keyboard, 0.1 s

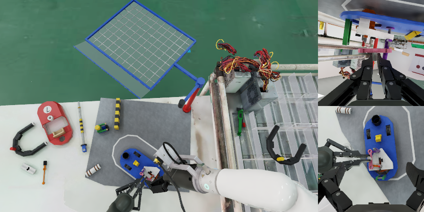R 13 736 21, -52 85 12, 62 28 73, 100. L -30 829 -7, 58 33 75, -82 17 56, 8. Camera 918, 4 94 34, 100 -4 0

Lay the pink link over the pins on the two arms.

L> x8
